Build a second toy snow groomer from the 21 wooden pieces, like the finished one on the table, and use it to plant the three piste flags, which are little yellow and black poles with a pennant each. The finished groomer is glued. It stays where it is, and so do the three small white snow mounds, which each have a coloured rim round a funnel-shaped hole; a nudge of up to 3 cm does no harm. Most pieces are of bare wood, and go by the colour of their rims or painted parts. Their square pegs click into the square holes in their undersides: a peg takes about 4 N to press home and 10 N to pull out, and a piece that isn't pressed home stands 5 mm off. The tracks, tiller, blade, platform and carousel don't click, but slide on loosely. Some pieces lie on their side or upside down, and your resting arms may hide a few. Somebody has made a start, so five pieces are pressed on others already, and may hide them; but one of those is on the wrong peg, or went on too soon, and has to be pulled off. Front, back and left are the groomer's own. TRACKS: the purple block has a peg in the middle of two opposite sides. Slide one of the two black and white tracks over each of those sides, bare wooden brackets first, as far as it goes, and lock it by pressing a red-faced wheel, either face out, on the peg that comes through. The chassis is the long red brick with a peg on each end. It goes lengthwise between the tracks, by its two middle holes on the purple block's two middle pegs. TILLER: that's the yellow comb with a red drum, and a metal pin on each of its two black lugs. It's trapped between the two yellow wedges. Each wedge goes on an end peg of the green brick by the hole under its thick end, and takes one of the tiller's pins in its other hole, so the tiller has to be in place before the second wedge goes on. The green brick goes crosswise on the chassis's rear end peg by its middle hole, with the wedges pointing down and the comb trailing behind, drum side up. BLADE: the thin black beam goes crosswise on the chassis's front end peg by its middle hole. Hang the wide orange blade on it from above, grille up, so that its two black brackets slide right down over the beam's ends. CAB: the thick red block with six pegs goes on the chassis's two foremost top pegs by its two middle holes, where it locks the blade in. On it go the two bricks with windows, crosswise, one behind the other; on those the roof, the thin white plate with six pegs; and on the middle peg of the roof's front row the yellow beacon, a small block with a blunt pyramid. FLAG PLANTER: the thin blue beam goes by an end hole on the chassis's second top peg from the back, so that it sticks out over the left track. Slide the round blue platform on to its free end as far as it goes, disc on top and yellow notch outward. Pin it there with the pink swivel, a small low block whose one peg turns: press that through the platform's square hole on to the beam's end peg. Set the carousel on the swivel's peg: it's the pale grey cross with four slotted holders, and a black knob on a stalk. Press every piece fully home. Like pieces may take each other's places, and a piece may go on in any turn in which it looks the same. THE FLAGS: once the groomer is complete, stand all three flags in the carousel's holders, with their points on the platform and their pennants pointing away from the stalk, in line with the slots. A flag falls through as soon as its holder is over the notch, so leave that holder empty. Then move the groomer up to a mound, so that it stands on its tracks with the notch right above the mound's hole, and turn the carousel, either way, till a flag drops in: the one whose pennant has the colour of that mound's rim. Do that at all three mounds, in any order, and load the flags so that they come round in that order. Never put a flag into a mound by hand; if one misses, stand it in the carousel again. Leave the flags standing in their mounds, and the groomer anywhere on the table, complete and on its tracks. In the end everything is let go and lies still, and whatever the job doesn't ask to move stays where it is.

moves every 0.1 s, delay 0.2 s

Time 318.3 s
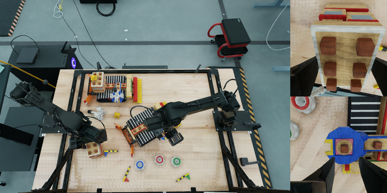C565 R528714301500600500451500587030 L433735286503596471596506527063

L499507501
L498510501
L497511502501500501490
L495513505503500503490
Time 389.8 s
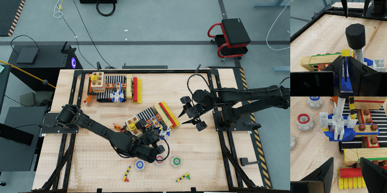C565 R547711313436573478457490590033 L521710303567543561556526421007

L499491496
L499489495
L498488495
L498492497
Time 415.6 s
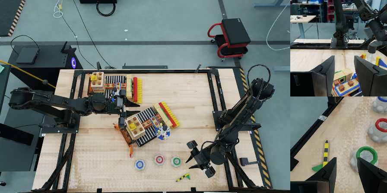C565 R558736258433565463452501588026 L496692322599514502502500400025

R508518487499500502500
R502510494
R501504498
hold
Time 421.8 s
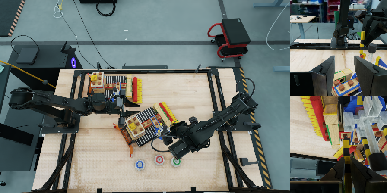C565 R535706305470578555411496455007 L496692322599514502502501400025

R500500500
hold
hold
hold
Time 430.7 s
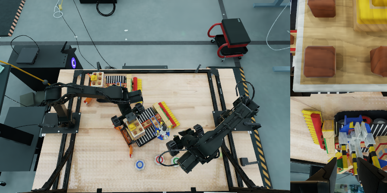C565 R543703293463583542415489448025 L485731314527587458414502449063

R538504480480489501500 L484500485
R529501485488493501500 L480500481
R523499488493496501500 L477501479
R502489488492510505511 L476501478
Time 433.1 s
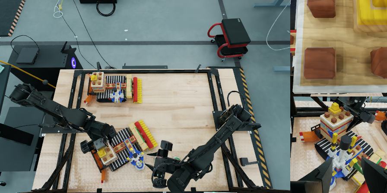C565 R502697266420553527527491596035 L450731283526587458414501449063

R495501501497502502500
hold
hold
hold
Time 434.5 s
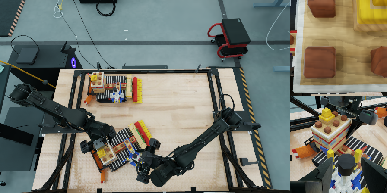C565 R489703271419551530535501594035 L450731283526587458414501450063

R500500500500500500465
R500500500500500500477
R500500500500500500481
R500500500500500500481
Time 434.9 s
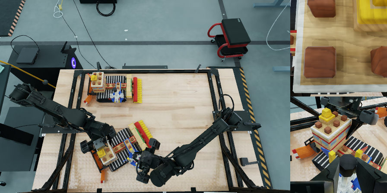C565 R489703271419551530535501594019 L450731283526587458414501450063

R500500500500500500481
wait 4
R499500499500489500490
R499500499501479500490
R500501499501474500490
R500500498501474500490
R500501498501474500490
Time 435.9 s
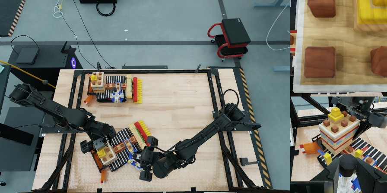C565 R489703270415551515517500598020 L450731283526587458414501450063

R500501498501474500490
R501501498501474500490
R501501498501474500490
R501501498500474500490
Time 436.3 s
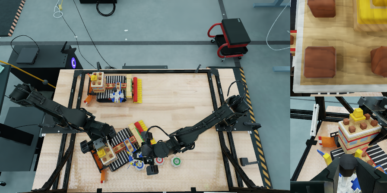C565 R489703270416551481478501597019 L450731283526587458414501450063

R501500498500474500490
R501500498501474500490
R501500499501474500490
R501499499501476500490 L499502500
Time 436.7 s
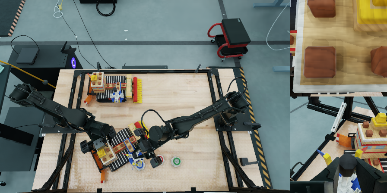C565 R489703269427551455449501586019 L450731283526587458414501450063

R501500499501477500490
R501500499500479500490
R501500499500481500490
R501500499500483500490
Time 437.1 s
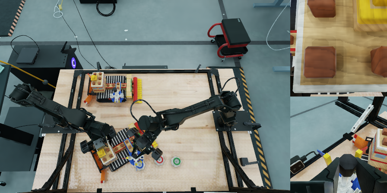C565 R490703269445552434423501564019 L450731283526587458414501450063

R501500499501485500490
R500500500501487501490 L500502500
R501499500500488500490
R501500500500489500490
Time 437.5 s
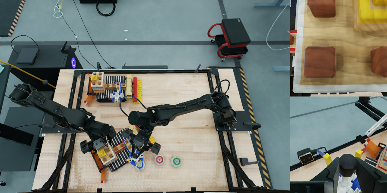C565 R490703269464552423410501543019 L450731283526587458414501450063

R501500500500490500490
R500500500500491500490
R500500500500492500490
R500500499500495500490
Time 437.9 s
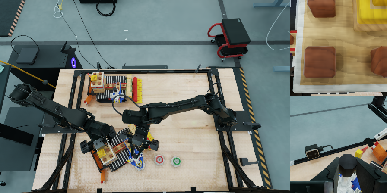C565 R490703269475551418405502530019 L450731283526587458414501450063

hold
hold
hold
hold
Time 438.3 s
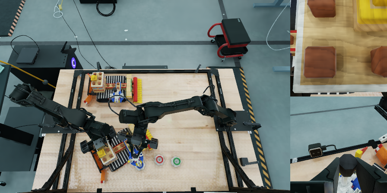C565 R490703269479551417403502526019 L450731283526587458414501450063

hold
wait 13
R500500500500500500517
R500499501500500500517
R500500500500500500515
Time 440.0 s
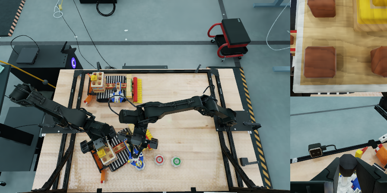C565 R490703269479551417403502526020 L450731283526587458414501450063

hold
hold
hold
hold
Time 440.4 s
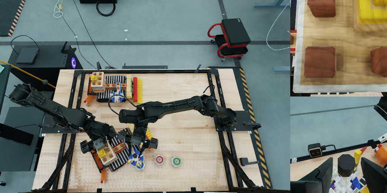C565 R490703269478551417403501526035 L450731283526587458414501450063

R502497505
R503494510
R505490517
R506487522
R504491514
R501496505
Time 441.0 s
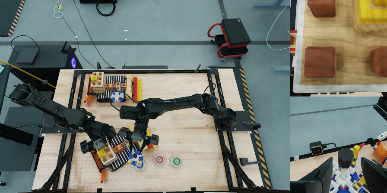C565 R492700275479551417403502526035 L450731283526587458414501450063

hold
hold
hold
hold
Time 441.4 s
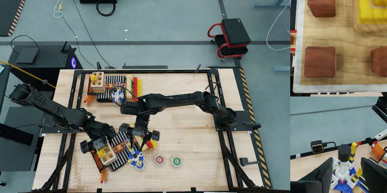C565 R492699276478551417403501526035 L450731283526587458414501450063

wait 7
R507488499
R514477498500501500500
R528471489
R538472480
R543477477 L502501503
R545477478 L503500506500501500490
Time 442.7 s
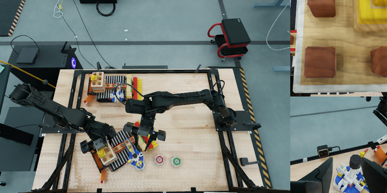C565 R502689272478551417404501526035 L450731283526587458414501450063

R538479482 L505501508
R531481485500499499500 L507500510501501500490
R523484489 L509500511501501500490
R519486491 L509501512
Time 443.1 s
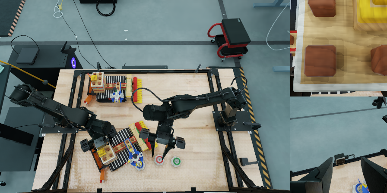C565 R516681265478551417403501526035 L451731284524586455412500452063

R511494497505509490500 L509501512501501499490
R505501501509518480500 L510500511
R502509502512524475500 L510500511501501500490
R502517501512526475500 L511500511501502500490
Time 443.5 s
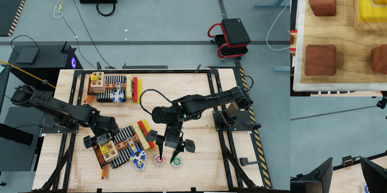C565 R522676262477556420406508533035 L454731288523586455411500455063

R503520502513529477500 L513501512501502500490
R504522503514530479500 L514500513501502499490
R505522505514532482500 L517500514501504499490
R505521506514533485500 L520500516501505500490
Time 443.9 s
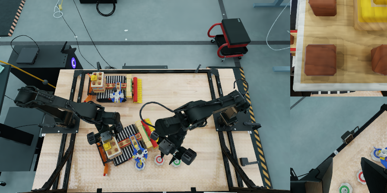C565 R523683263474577442431527567035 L458731291521586454409500458063

R505519508514534490500 L524500517501507500490
R505516509514535493500 L527500517501508499490
R504514511514536497500 L529500516501509499490
R504512511514536501500 L529500515501509499490
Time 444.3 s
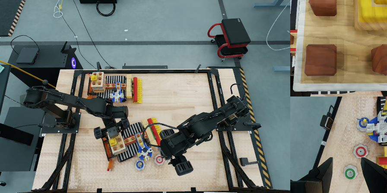C565 R525691265470591472474520594035 L465731297517586452406499466063

R503508510513535507500 L530500514502508499490
R502505510512535511500 L530500513501508500490
R500503509510533516500 L528500512501508500490
R499500508510532520500 L527499510501507499490
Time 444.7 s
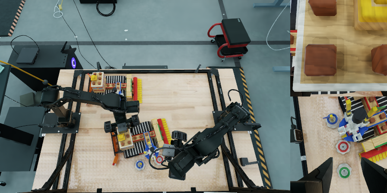C565 R526695269460591512527500596035 L478731302510586451402500479063

R496503509509526520500 L522500507501505499490
R493506509507520519500 L518500506501504499490
R496505507504511511500 L513500505501504500490
R499502502501504504500 L511500504501503500490
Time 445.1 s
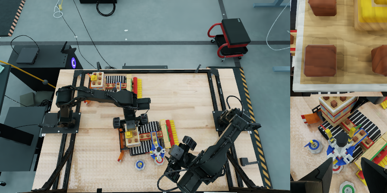C565 R526696272448577538559499581035 L486731304506587450401500487063

L507500503
L503500502
L502500502
L502500502
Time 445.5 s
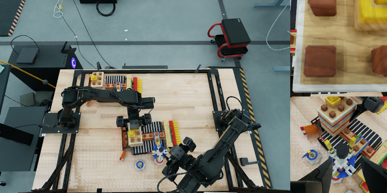C565 R525697274446572543563501577035 L489731305504587450400500491063

L502501502
L502500502
L501500502
R493507503501501501500 L501501501
R486514505 L501502501
R485515507 L501502501
R488513508 L500503500
R492509506 L500502500
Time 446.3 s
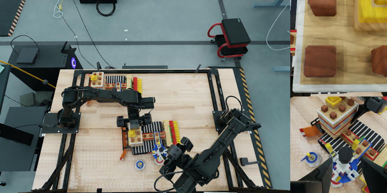C565 R522700275446571544564501577035 L489731305505587450400500491063

R494506504 L499502500
R497503502 L499502500
L500502501
R500499501501500500465
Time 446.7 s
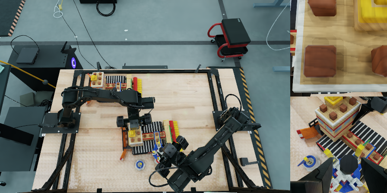C565 R519704277446571544564501577035 L489731305505587450400500490063

R500500501501500500465 L500502500
R500500500500500501477 L500502500
R500500500500500500481 L500502501
R500499500500500500481 L500502501
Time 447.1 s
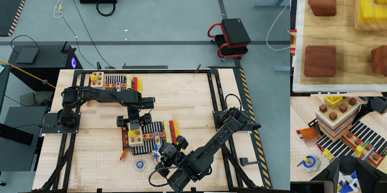C565 R519704277446571544564501577019 L489731305505587450400500490063

R499500500500501500481 L500502500
L500502500
L500502501
L500502501
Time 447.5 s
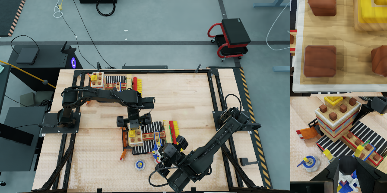C565 R519704277446571545564501577020 L489731305505587450400500490063

L500502500
L500502500
L500502501
L500502501
L500502500
L500502500
L500502501
L500502500
L500502500
hold
L500502501
R500500500500489500490 L500502501
R499500500501478500490 L500502500
R499500499501473501490 L500502500
R499500498501473501490 L500502501
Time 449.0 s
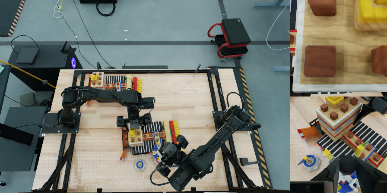C565 R519704277440571537553501585019 L489731305505587450400500490063

R500500499501474500490 L500502501
R500500498501473500490 L500502500
R499500499501473500490 L500502500
R500501499501473500490 L500502500
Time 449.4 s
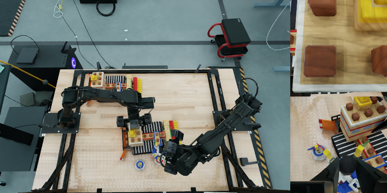C565 R519704277431571513518500598019 L489731305505587450400500490063

R500500498501473500490 L500502501
R500500499501473501490 L500502501
R500500499500474501490 L500502500
R501500499501475500490 L500502500
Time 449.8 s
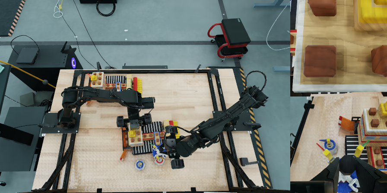C565 R519704276431571489486501599019 L489731305505587450400500490063

R500500499501478500490 L500502501
R500499499501479501490 L500502500
R501500499501482500490 L500502500
R501500499500483500490 L500502500
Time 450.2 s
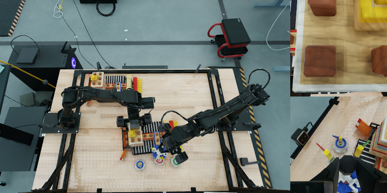C565 R519704276439571465451500587020 L489731305505587450400500490063

R500500500501485500490 L500502501
R500500500500487500490 L500502501
R500500499500489500490 L500502500
R501500500501490500490 L500502500
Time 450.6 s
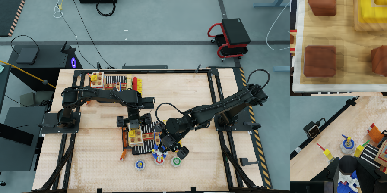C565 R519704275447571454435501576020 L489731305505587450400500490063

R500500500501491501490 L500502501
R500499500501491501490 L500502501
R500500500500495500490 L500502500
L500502500
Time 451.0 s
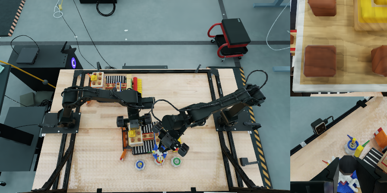C565 R520704275453571448425500567020 L489731305505587450400500490063

L500502500
L500502500
L500502500
L500502501
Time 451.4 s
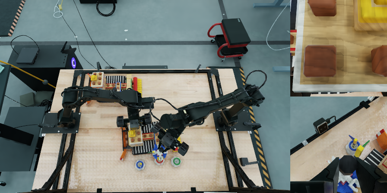C565 R520704275455571446423500564020 L489731305505587450400500490063

L500502501
L500502500
L500502500
L500502500
L500502501
L500502501
L500502500
L500502500
L500502501
L500502500
L500502500
L500502500
L500502500
R500500500500500500517
R500500500500500500517 L500502500
R500500500500500500515 L500502500
L500502500
L500502501
L500502501
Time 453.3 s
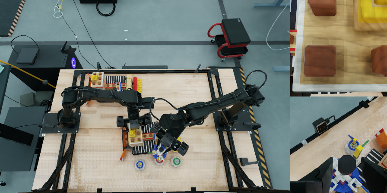C565 R519704276455571446424500565035 L489731305505587450400500490063

L500502500
R503496503 L500502500
R505492507 L500502501
R509485511
R512481514 L500502500
R508487509 L500502500
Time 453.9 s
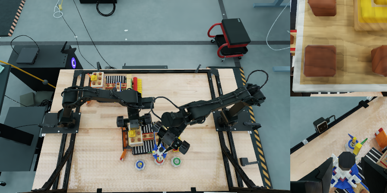C565 R521702277455571447424500565035 L489731305505587450400500490063

R502495503 L500502500
L500502501
L500502500
L500502500
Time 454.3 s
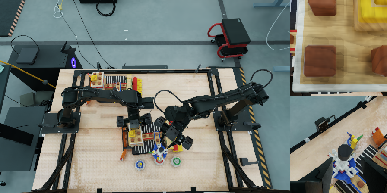C565 R523698280455571446424500565035 L489731305505587450400500490063

L500502500
L500502501
L500502501
L500502500
L500502500
L500502501
hold
L500502500
R503500505509492508511 L500502500500500500517
R506498510517485516511 L500502500500500500517
R507504512523480520507 L499497503500500500515
R506509511524478521500 L497491505
R505514510525477520500 L497485508
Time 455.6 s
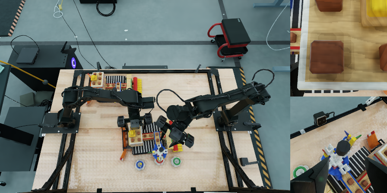C565 R525698283451573452416475548045 L490731306506587451401502490078

R506514510526478520500 L498482510
R506515510526478519500 L497477512
R507515511527477518500 L496474514
R507515512528477517500 L497483509
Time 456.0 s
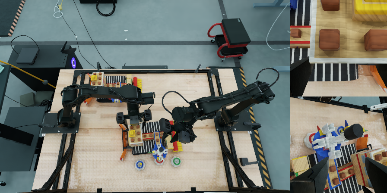C565 R528704287445574461418443506045 L489724310506587451401501490078

R507515511528478516500 L499494503
R507515511528478515500
R508515511528477514500
R508515512529477513500
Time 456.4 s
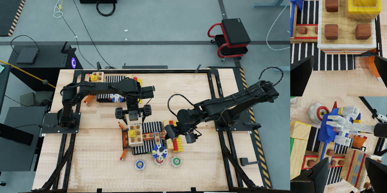C565 R531710292440575471438434457045 L489720313506587451400501491078

R508515512530477513500
R508515512530478512500
R508516512531478511500
R508516512531478510500
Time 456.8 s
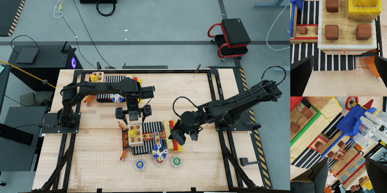C565 R534716297435573481469451418045 L489720313506587451400501490078

R507516513531478509500
R502518510527481507500
R496520508524484506500
R497512504513492503500
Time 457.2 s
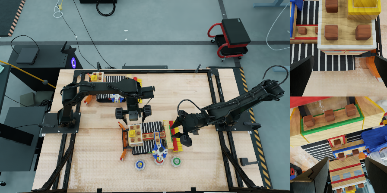C565 R536722301431572489498483401045 L489720312506587451400501490078

R499504502504498501500
hold
hold
hold
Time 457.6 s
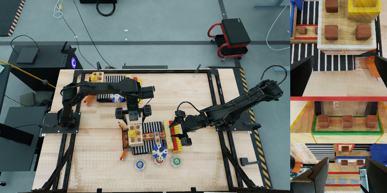C565 R535726303429570493509499400045 L489720312506587450400501490078

hold
R491507499
R482515497
R479518496
R479517497
